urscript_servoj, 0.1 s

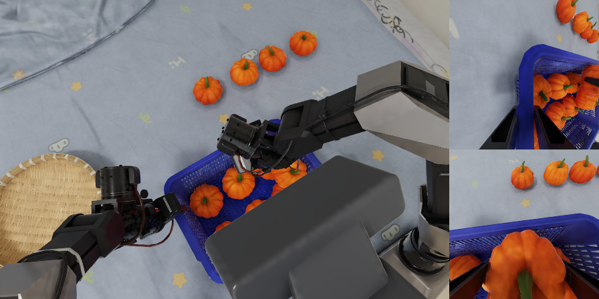R joints 40 108 -71 23 -25 43, 338 -136 106, 31 -4 -95, -15 -99 -1, 79. L joints -29 112 -73 20 -20 -26, 324 72 90, -3 -54 -84, -3 -84 54, 17. Camera 176 46 747, 31 -20 -93, -54 -84 0
servoj([0.7003, 1.8863, -1.2361, 0.4043, -0.4429, 0.7432]) # right
rq_move(42) # right
servoj([-0.5078, 1.9531, -1.2729, 0.3449, -0.3510, -0.4522]) # left
rq_move(209) # left

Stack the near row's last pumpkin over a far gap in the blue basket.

servoj([0.6946, 1.9052, -1.1990, 0.3502, -0.4444, 0.7388]) # right
rq_move(152) # right
rq_move(255) # left
